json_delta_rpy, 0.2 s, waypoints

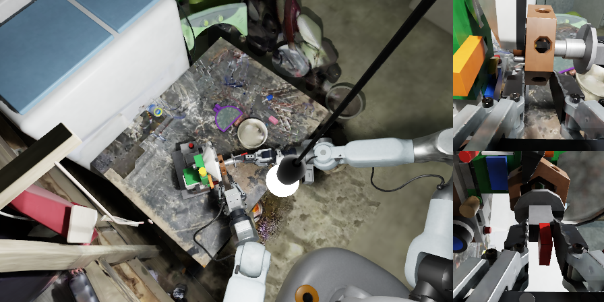R 601 -245 192, 83 56 0, 0 0 100, 20. L 622 -181 179, 74 -62 -27, -64 -77 2, 22. Camera 483 17 1099, 17 -28 -94, -85 -53 0

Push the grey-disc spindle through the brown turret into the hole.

{"right": {"position": {"x": 5.9, "y": 6.5, "z": 0.3}, "rotation": {"roll": 0.0, "pitch": -0.1, "yaw": -0.1}, "grip": 0.00}, "left": {"position": {"x": 0.0, "y": 0.0, "z": -0.1}, "grip": 0.00}}
